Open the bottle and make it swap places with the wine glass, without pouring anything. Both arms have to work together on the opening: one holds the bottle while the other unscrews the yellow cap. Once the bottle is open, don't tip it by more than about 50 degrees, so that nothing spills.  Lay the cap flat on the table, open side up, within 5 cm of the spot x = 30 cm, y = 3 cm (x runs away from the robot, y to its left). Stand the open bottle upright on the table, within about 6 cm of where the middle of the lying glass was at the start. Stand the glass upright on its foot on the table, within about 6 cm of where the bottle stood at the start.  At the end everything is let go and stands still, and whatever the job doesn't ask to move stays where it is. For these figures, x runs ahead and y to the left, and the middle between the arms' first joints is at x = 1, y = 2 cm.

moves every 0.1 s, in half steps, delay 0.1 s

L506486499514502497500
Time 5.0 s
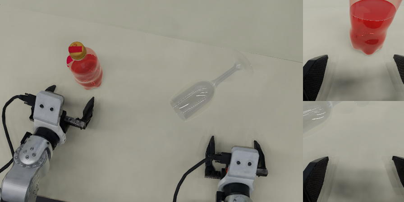C575 R541705284509545589599501489082e526689198 L457705307531540586595494469083e434689223

L512472497526506496500
L516462498536508495500
L516456500540508494500
L512470499528504495500
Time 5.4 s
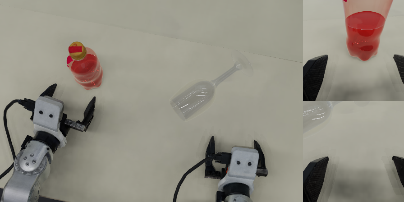C575 R541705284509545589599501489082e526689198 L459701307534527590594495466083e433689220

L506484499514502499500
L502496500
hold
hold
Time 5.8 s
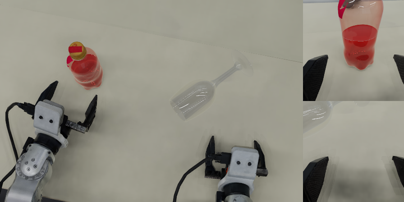C575 R541705284509545589599501489082e526688198 L460698307535518592594497465083e434689219

hold
R499484496501490485483 L506500515
R496468491503480468483 L514500532
R492444485506466449490 L520502547
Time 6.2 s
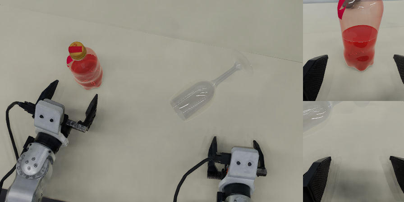C575 R541704284509545589600496492071e528688198 L461697308536517592593497464083e434689220

R488430484508456438500 L519508551
R488420484508452430500 L518510549
R486418483508452430500 L517506545
R486422483510452430500 L509504529498498500460
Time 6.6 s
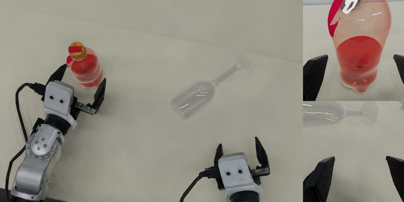C575 R540693281501540591590459517066e540681193 L464698317536518591593497464083e437689229

R486422483510452430500 L503502514500500500460
R481430488515452428500 L499500504500500500460
R480434493520454429500 L501496504502500500460
R473446500524454430500 L501496504500500500460
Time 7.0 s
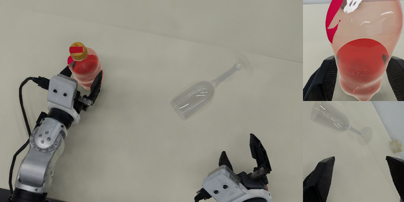C575 R536682278489538592556426537066e551670190 L465699319536519592593497464055e438689231

R468450506528452431500 L500496502500500500460
R465458509530452431500 L499476496
R467468506528452431500 L496456491
R465468509528454429500 L515444459492514502490
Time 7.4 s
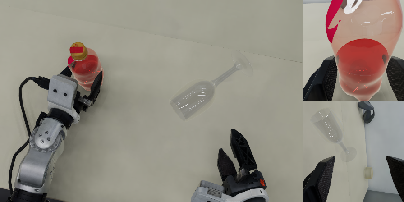C575 R529675278475531592510407534066e557661191 L465698319536520591593498464055e437689231

R465468509530454431500 L535436432488528501490
R467468510530454431500 L564454400476546504490
R469470508528454431500 L583468385470556505490
R466470511530454431500 L584480382467558506490
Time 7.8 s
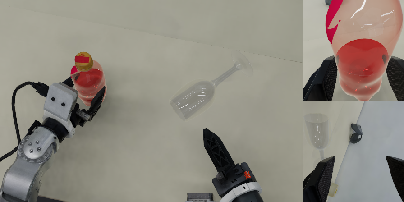C575 R521670278459529586463408514066e561653195 L470691307549531581586496449055e433688230

R461472510533456432500 L581486383467556506490
R450480514542458438500 L566488401472548505490
R438490515550458444500 L552492417478538503490
R423500521559460457500 L529496452486522503490
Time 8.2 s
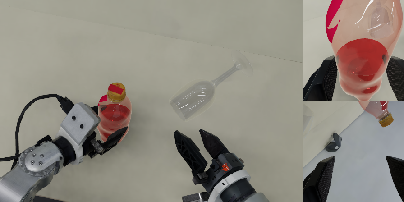C575 R511666279445529579433429479066e562651203 L482688289569546556568488427055e432687234

R415508521565462463500 L515496478494512499490
R425510521559470471500 L505496495e489494507
R441508521550476475500 L506494499
R473502517531488484500 L504494501
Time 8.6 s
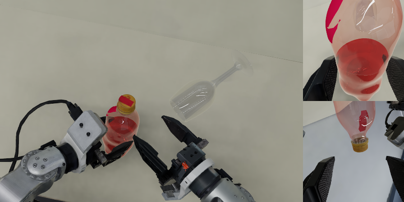C575 R495668281431514571432456442066e558662212 L484689284572550549562486423055e432686236

R495496514517498492500 L505492503
R509492510507504496500 L503492503
R509488510506504501500 L501494504
R509486510504504501500 L501494504
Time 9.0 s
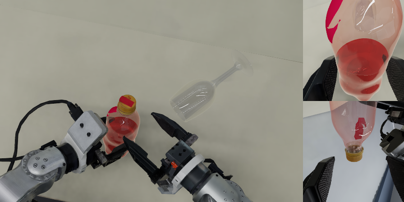C575 R493669282428512569432464435066e557665215 L484689284572549548562485423055e431686236

R509486510 L503494503
R509488510 L503492503
R509486510 L503494503
R509488510 L503494503
R509488510 L503494503
R509488510 L503492503
R509488510 L503492503
R509486510 L503492503
R508488508 L503492503
R506490507 L503492503
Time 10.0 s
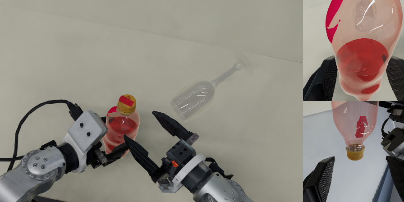C575 R493669282429511569432465436066e557665215 L484689284572549549562485423055e431686236

R505492505 L500494502
R505494505
R505492505
R505494505
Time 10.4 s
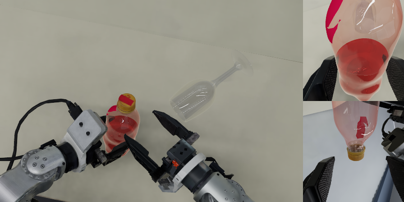C575 R493668283429511569432465436066e557665215 L484688284572549549562485423055e431686236

R503494505
R496492516
R486490526
R479494532
R479498532
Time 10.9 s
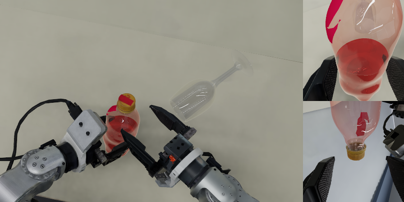C575 R491667286429510569432465435066e555666219 L484688284573548549562485423055e431686236

R479500534
R479498534
R489500523e494492526
R497500513e501490512
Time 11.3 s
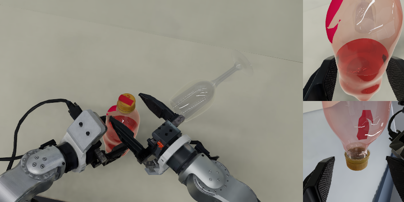C575 R487667290429510569432465435066e553667224 L484688284573549549562485423055e431686236

R503498505
R501494504
R501492504
R503492503
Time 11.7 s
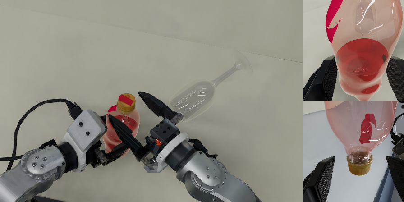C575 R487668291429512570431465436066e553666225 L484688284573548549562485423055e431686236

R503492503
R503492505
R503492505
R503492503
R501490504
R501490504
R501492504
R501490506
R502488510
R502488510
R501490506
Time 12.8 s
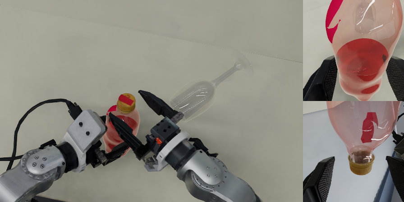C575 R487667291429511570431466436066e553666226 L484688284573548549562485423055e431686236

R501492504
R501490504
R501490504
R501490504
R501490504
R501490504
R501492504
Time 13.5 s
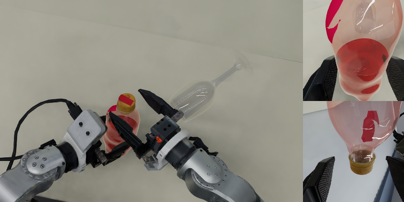C575 R487667292429511570431465436066e553665226 L484688284573548549562485423055e431686236

R500496502
hold
hold
R502498501500500500460
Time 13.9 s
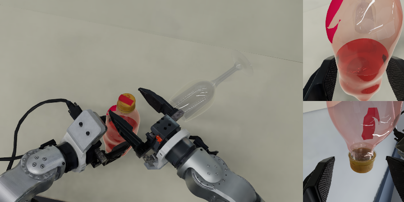C575 R487666292429511570431465436066e552665226 L484688284573548549562485423055e431686236

R502498501502500500460
R500498500500500500460
R500500500500500500466
R502500501500500500471
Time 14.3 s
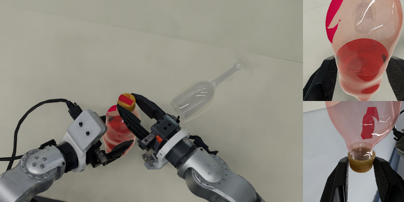C575 R487666292429510570432465436029e552665226 L484688284573548549562485423055e431686236

R502500501500500500471
R502500501500500500471
R502500501503488503490 L502500500497514497490
R500500500506476507490 L502500500496528491490
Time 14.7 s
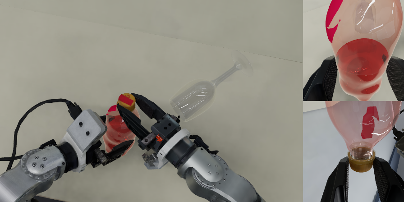C575 R487666292428510569433465435028e552665226 L484688284573548548561485422055e430686236

R500500500508468508490 L503500497493538487490
R501500498509466510490 L507500496492540483490
R500502498507464511490 L507500494490540484490
R500500498507464511490e494482526 L507500496490542484490
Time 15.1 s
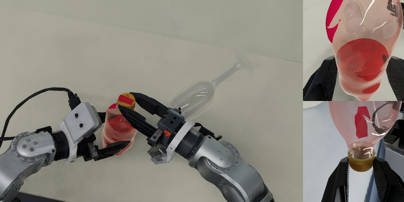C575 R487666292416503555448464423028e552665228 L484688284584545531543480412055e423681239

R500500498509464510490e491480531 L505500497490542486490
R499502494507464511490 L505502495490542486490
R499502494505464513490 L502502493488542486490
R499502494507462511490 L501500494490542486490
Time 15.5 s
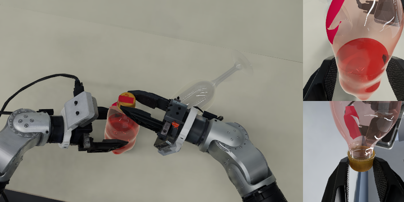C575 R487666292407495536468465412028e550662233 L484688285592539507519472406055e420677244

R501502494509462510490 L501500494490542486490
R501502494509462510490 L499500494490542486490
R504494501503476505490e479474534 L498502500494526493490
R508484506500490500490e497468521 L498504500497510497490
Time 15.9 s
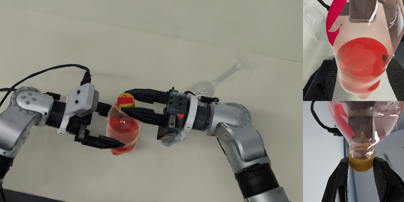C575 R487665292402487515490468406028e545662240 L484687284593531482493467406055e422674250

R510472506
R509466510 L497500503
R504474507 L497498505e493490504
R501486504 L497498505e493490504
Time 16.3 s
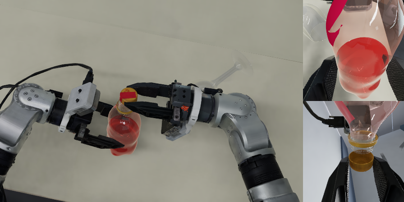C575 R488661293402487512493467406028e545657242 L484688283593530479490467406055e423673251

R502494501 L499496502
R502494501 L501494504
R502494501 L499494506
R503494503 L499494506
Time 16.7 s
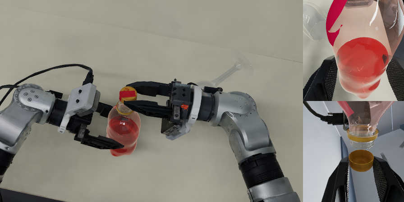C575 R488661293402487512493467406028e545657243 L484688283593530479490466406055e422673251

R502494501 L498494507
R500494502 L497494505
R500494502 L499494504
R500496502 L499494504
R500496502 L499494504
R500496502 L499494504
R500496502 L499494504
R500496502 L499494504
R500496502 L499494504
R500496502 L499494504
L497494505
L499496504
hold
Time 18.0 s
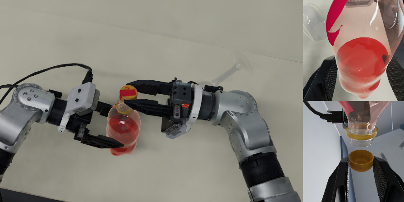C575 R488660293402487512493467406027e545656243 L484688284593530479490466406055e422673251

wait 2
R508500498484502502490 L481500505502486501490
R515498494467504502490 L463500507507470502490
R524496488439508503490 L434498508513448503490
R525496484419508505490 L420492511519434503490
